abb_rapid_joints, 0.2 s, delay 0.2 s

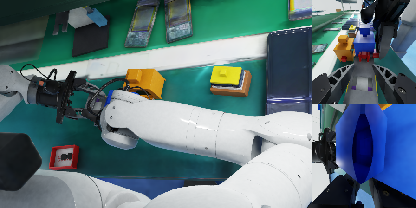R joints -53 -76 11 -108 124 -4 -53, 257 234 70, 19 70 -69, -7 -69 -72, 15. L joints 60 -15 -32 -78 -45 -26 -74, 314 273 69, -3 -85 -53, -100 4 -1, 45. Camera 19 -339 817, 32 48 -82, 17 -88 -45
T_ROB_R: MoveAbsJ [-53.1,-76.3,10.5,-107.5,123.6,-4.2,-53.1], vmax, fine, tool0;
T_ROB_R: g_MoveTo 14.8;
T_ROB_L: MoveAbsJ [60.1,-14.7,-31.8,-78.0,-44.9,-26.2,-73.7], vmax, fine, tool0;
T_ROB_L: g_MoveTo 44.8;

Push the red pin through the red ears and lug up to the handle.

T_ROB_R: MoveAbsJ [-54.0,-76.8,10.2,-108.1,122.3,-6.8,-53.9], vmax, fine, tool0;
T_ROB_R: g_MoveTo 0.0;
T_ROB_L: MoveAbsJ [60.5,-16.6,-31.3,-75.6,-43.9,-27.5,-73.5], vmax, fine, tool0;
T_ROB_L: g_MoveTo 45.7;
